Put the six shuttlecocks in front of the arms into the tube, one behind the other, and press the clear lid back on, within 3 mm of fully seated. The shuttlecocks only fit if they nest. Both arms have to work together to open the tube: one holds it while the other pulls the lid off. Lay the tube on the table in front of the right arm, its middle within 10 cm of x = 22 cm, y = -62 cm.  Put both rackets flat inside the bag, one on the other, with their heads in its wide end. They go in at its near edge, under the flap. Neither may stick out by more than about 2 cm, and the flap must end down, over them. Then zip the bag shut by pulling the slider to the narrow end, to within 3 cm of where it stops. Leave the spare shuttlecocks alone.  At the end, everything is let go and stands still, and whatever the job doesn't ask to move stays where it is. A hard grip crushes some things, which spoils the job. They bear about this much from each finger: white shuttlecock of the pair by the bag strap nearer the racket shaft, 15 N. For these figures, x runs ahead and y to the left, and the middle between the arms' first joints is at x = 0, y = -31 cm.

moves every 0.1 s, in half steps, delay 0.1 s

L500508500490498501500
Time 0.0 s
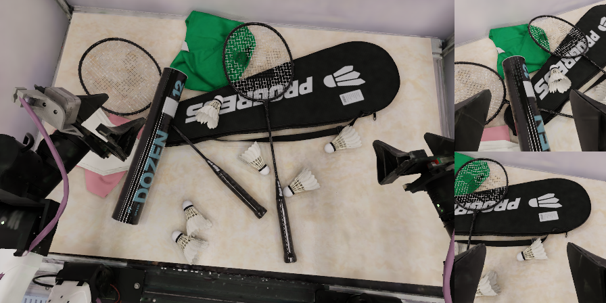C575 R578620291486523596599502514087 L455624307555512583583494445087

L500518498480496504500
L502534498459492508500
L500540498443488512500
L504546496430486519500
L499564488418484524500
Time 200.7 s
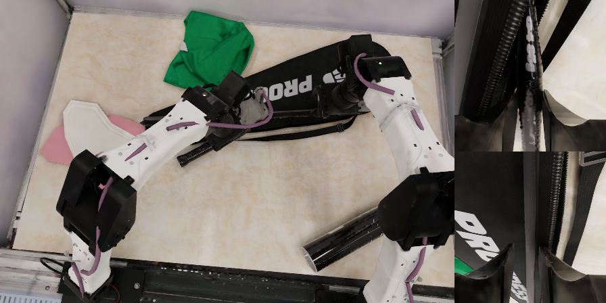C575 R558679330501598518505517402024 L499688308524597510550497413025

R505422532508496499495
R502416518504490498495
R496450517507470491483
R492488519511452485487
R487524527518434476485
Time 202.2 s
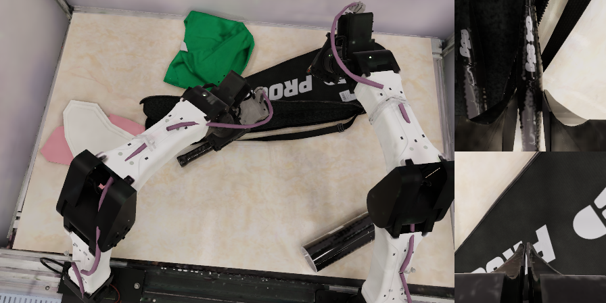C575 R557674357495577564590531470000 L499688308524597510550497413025

R478434581569436441500
R479450570561448450500
R480460564556458460500
R483474550544474476500
R482484538535484487500
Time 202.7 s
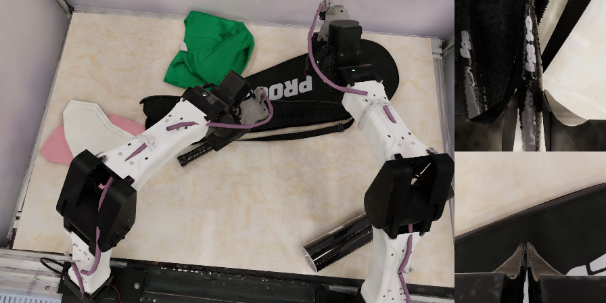C575 R557678365491562578600505507000 L500688308524596510550497413025

R479474532528490495500
R479470528522494500500
R478468522518494502500
R480472518514496503500
R479474516512496503500
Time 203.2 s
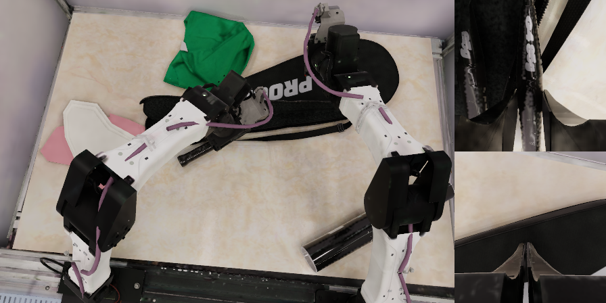C575 R557678368490556582599500511000 L500688308524596510550497413025

R479476514510496503500
R481480512510496503500
R485482510508498501500
R491488507
R496494502
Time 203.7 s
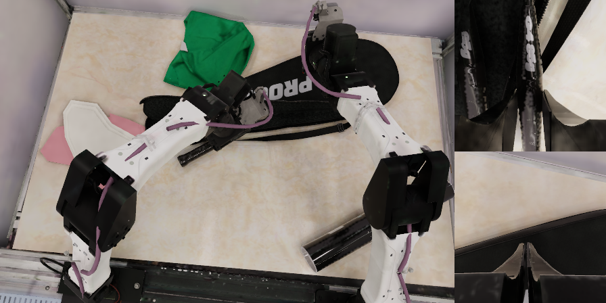C575 R555676370489552585599500513000 L500688308524596510550497413025

R502496500
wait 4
R502518500
R502536502
R502546502
R502558500
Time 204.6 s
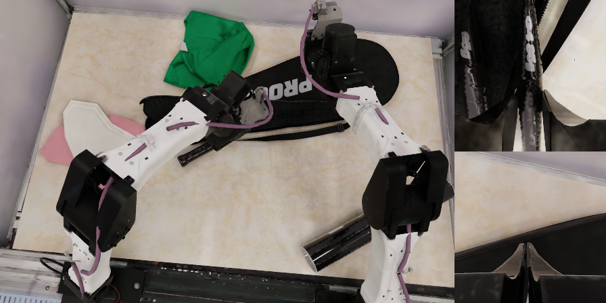C575 R554676370489550586599500513000 L500688308524596510550497413025

R502566500 L493502511500504498490
R502570498 L488504523500506498490
R502560498 L483506536500508498490
R502546496 L480508544502510498490
R502534498 L484510544500510500490
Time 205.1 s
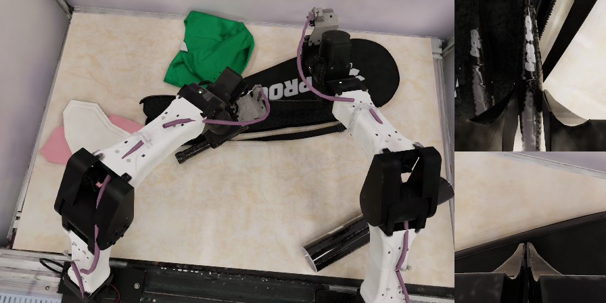C575 R554681371489550586599500513000 L498687310526596510547497412025

R502530496 L486512542500510500490
R502532496 L488510539500510500490
R502532496 L487510535500508500490
R502532496 L487508535498508500490
R501530494 L487510535498508500490
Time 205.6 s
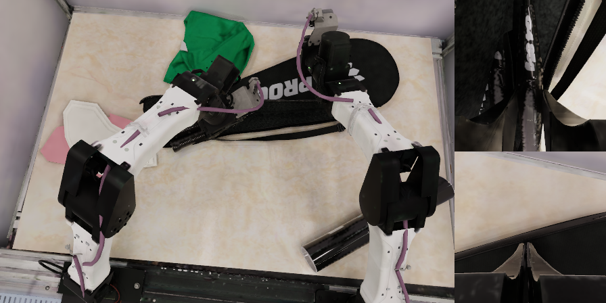C575 R554681371489549587599500513000 L495688316527596509542497409025

R503528492492500501500 L487510535498508500490
R503528490492500499500 L485510534498508502490
R503528488492500499500 L487510527500506502490
R505528487490500499500 L490512519
R505528487490500499500 L493512513
